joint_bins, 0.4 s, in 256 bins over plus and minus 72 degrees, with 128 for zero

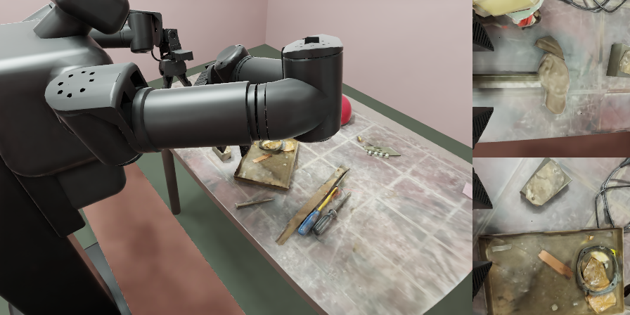R joints -107 -45 116 -132 -151 27 -65, 329 -102 109, 21 2 -98, 51 -86 10, 58. L joints -25 70 -31 -126 4 44 -81, 342 239 69, -8 -34 -94, -100 2 8, 61. Camera -67 -641 707, 44 58 -68, 80 -60 0

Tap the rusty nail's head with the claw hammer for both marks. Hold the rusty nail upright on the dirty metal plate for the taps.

140 103 137 101 147 77 109 116 128 128 128 128 128 128 128 142
